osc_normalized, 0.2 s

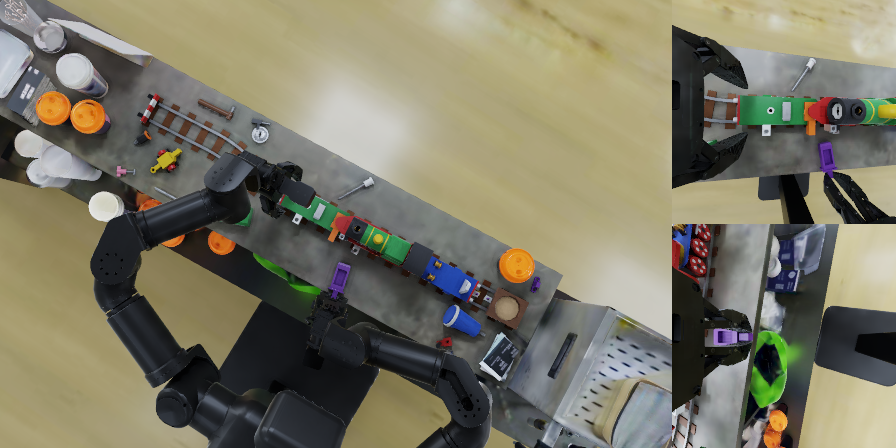R 310 61 18, 21 3 -98, -23 97 -2, 14. L 477 295 69, 2 -26 -96, -100 -7 0, 82. Camera 389 102 1438, 6 4 -100, 52 -85 0

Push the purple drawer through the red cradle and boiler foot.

[0.058, -0.095, 0.083, 0.009, -0.011, -0.058, 1.00, 0.000, 0.000, 0.000, 0.000, 0.000, 0.000, -0.74]
